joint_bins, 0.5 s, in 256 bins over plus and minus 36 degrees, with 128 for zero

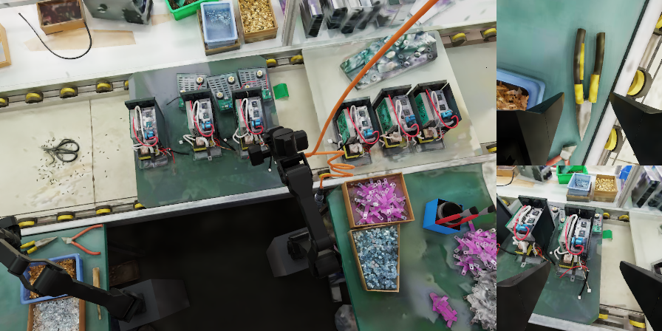R joints 1 70 74 -45 1 -1, 350 -305 353, 75 -1 -66, 1 -100 2, 86. L joints 43 127 107 -65 -8 -55, 313 631 138, -3 17 -99, 99 15 0, 58. Camera -48 -95 1468, 29 -9 -95, -31 -95 0

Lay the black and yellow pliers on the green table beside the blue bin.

128 128 128 128 128 128 255 128 128 147 109 128 128 171
